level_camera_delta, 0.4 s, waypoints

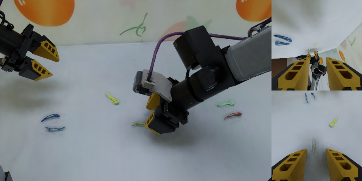R 34 495 354, -65 75 6, 11 1 99, 44. L -199 434 451, 73 69 0, 23 -25 94, 35. Camera 530, 0 76 65, 100 0 0

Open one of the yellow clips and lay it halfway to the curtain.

R489515508499499500501 L500500500500500500501
